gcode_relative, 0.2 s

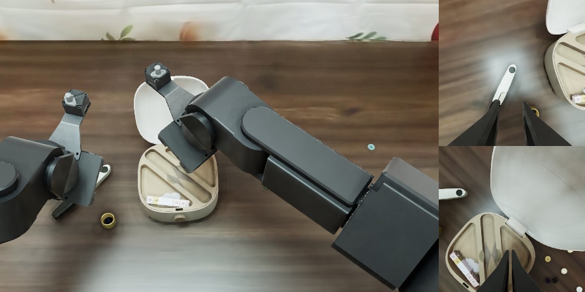R 527 34 80, 28 30 -91, 71 -70 -1, 3. L 479 179 74, 41 -11 -90, -26 -96 0, 27. Camera 103 -14 770, 52 0 -85, 0 -100 0

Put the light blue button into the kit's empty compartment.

T1 G91 G1 X4.5 Y-30.5 Z5.2 A-0.5 B1.0 C-1.9 S25.3
T2 G91 G1 X0.0 Y0.0 Z0.0 A0.0 B0.0 C0.0 S28.0
